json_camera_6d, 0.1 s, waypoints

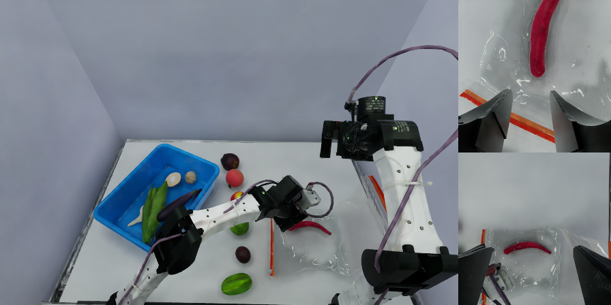R 330 4 708, 7 1 100, 100 7 -7, 89. L 207 237 835, 61 35 71, 33 70 -63, 45. Camera 864, -1 -66 -75
{"right": {"position": [0.330, 0.004, 0.708], "rotation": [0.072, -0.997, 0.010, 0.995, 0.072, -0.069], "gripper": 0.089}, "left": {"position": [0.207, 0.237, 0.835], "rotation": [0.722, -0.618, -0.312, 0.332, 0.705, -0.627], "gripper": 0.045}}

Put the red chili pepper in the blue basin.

{"right": {"position": [0.330, 0.004, 0.708], "rotation": [0.071, -0.997, 0.008, 0.995, 0.070, -0.071], "gripper": 0.089}, "left": {"position": [0.212, 0.243, 0.841], "rotation": [0.735, -0.611, -0.294, 0.336, 0.704, -0.625], "gripper": 0.045}}
